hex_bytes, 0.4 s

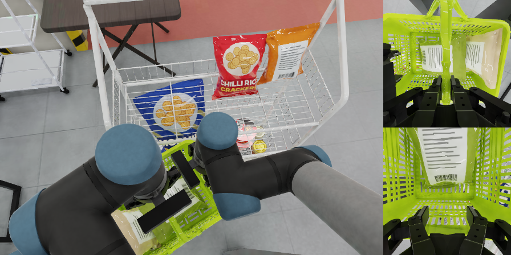R 34 707 182, -6 100 -3, -52 0 85, 58. L -79 576 101, -1 100 0, -83 -1 -55, 11. Camera 1651, 0 91 42, 100 -1 0

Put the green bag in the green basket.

80C8008EE7F978781D500800800800800800800FF9
